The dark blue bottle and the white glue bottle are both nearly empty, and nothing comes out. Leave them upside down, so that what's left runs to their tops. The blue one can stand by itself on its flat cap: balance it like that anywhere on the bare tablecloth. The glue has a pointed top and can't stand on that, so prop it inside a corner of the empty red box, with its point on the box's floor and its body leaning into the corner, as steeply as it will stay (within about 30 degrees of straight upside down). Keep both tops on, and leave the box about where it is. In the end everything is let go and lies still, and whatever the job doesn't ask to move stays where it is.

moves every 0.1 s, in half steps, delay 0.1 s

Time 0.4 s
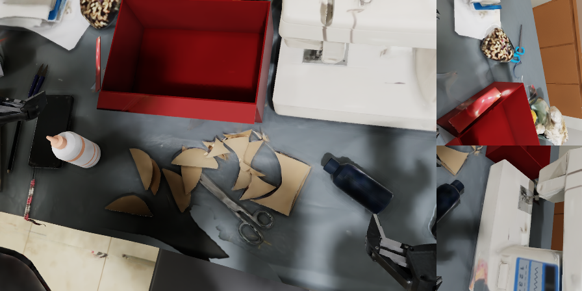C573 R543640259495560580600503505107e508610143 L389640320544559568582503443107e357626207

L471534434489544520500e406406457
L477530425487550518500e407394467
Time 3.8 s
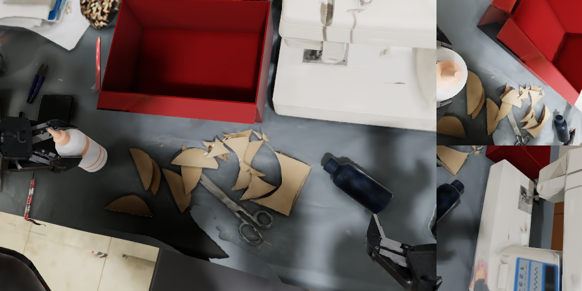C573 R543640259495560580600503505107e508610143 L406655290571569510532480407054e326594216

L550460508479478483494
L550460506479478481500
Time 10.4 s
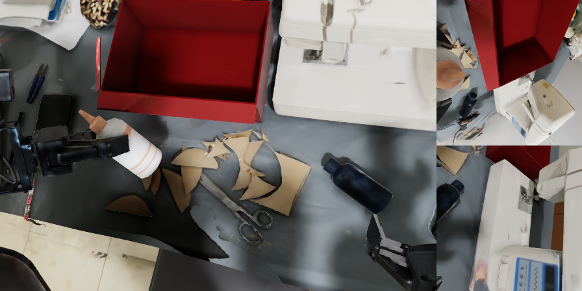C573 R543640259495560580600503505107e508610143 L438636288585545526552428454055e360629213

L543466503474480480490e484490487
L541472493473482482490
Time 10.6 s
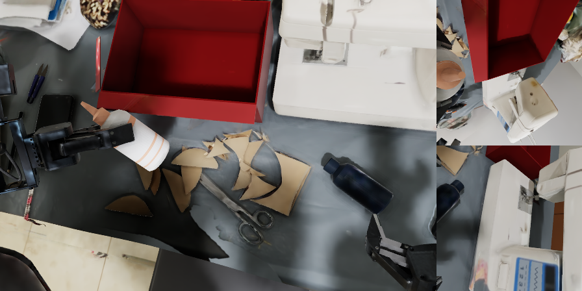C573 R543640259495560580600503505107e508610143 L442632290586541530550421465055e360629212

L544466495472480480490
L544462499474480478490
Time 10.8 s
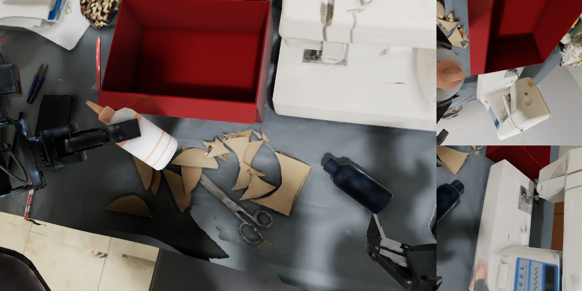C573 R543640259495560580600503505107e508610143 L446629290586539533548415477055e361629210

L544462497476482478490e521504478
L544462499474480478490e515500479
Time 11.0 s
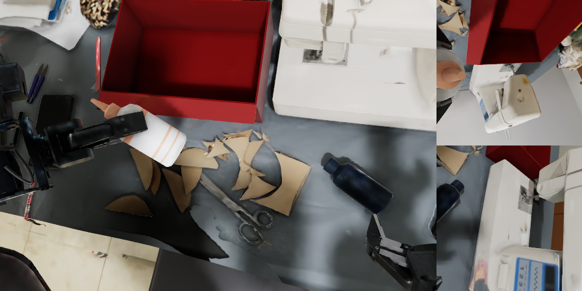C573 R543640259495560580600503505107e508610143 L450626291586536536542410488055e364630208

L544464495474482480490
L546460494474482478490
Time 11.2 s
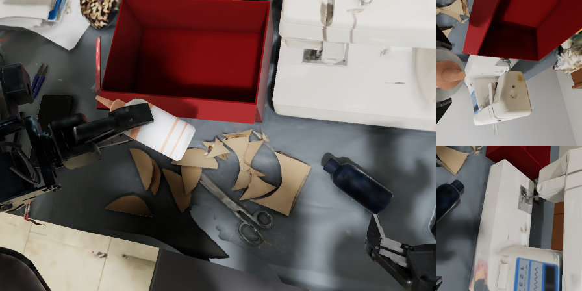C573 R543640259495560580600503505107e508610143 L453623291586534539538408497055e365630207

L544458497474480478490e533504478
L544458497476480478490e525502482
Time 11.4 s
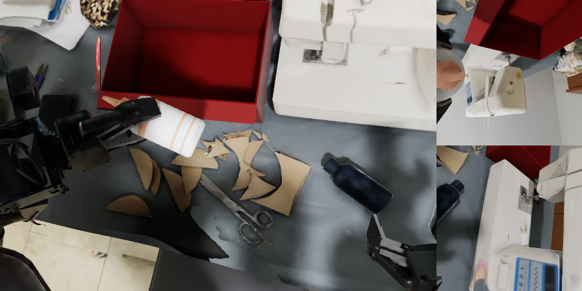C573 R543640259495560580600503505107e508610143 L458619291585532543530405511055e371631204

L545462492476482480490
L546458494474480478490
